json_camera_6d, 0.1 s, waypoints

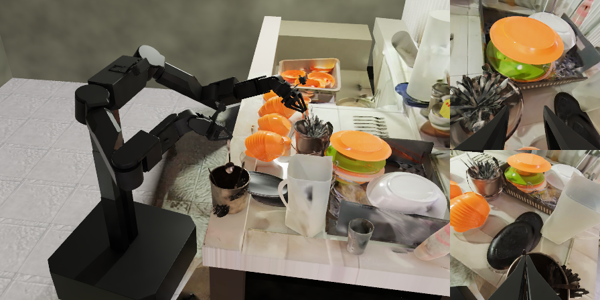R 16 -50 1681, 82 34 46, 32 41 -86, 1. L 339 -176 1954, 69 72 -11, -41 26 -88, 40. Camera 1189, 0 -83 -56
{"right": {"position": [0.016, -0.050, 1.681], "rotation": [0.481, -0.847, -0.226, 0.317, 0.408, -0.857], "gripper": 0.001}, "left": {"position": [0.339, -0.176, 1.954], "rotation": [0.598, -0.650, -0.469, -0.408, 0.256, -0.876], "gripper": 0.040}}

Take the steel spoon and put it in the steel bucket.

{"right": {"position": [0.032, -0.072, 1.642], "rotation": [0.485, -0.772, -0.410, 0.267, 0.577, -0.772], "gripper": 0.000}, "left": {"position": [0.314, -0.179, 1.940], "rotation": [0.570, -0.697, -0.436, -0.576, 0.040, -0.817], "gripper": 0.040}}
